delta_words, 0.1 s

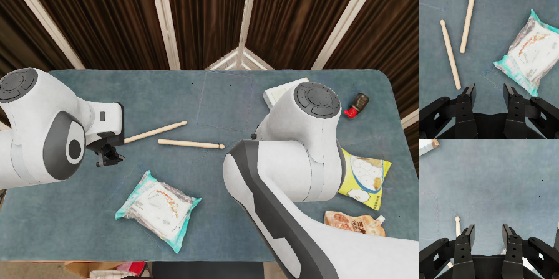R 112 650 200, -12 99 2, -4 2 -100, 40. L -247 648 234, 13 99 4, 12 3 -99, 40. Camera 876, -1 93 37, 100 1 0

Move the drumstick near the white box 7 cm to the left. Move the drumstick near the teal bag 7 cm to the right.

R left 59 down 44 away 51 tipnear 1 cw 1 tipleft 4 close 1 L right 1 down 45 away 54 ccw 5 tipright 4 close 1
